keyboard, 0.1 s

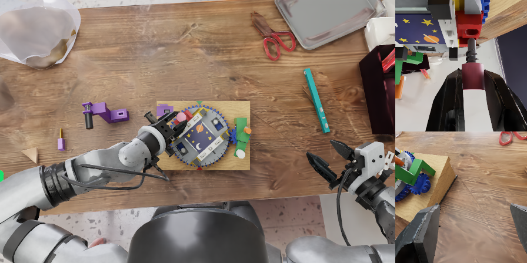R 272 595 107, -50 45 74, 86 25 43, 65. L -39 585 176, 52 57 64, -67 -19 72, 20. Camera 737, 0 97 24, 100 0 0

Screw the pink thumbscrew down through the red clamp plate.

L> f2 x20
